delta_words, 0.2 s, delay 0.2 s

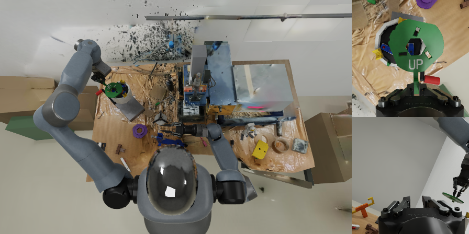R -92 1041 334, -99 -16 1, 8 -43 90, 24. L -431 988 592, -16 98 7, -57 -4 -82, 10. Camera 1283, -1 93 36, 100 1 0

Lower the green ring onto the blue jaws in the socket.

R right 0 open 1 L right 7 down 8 away 11 tipnear 1 tipright 1 close 10
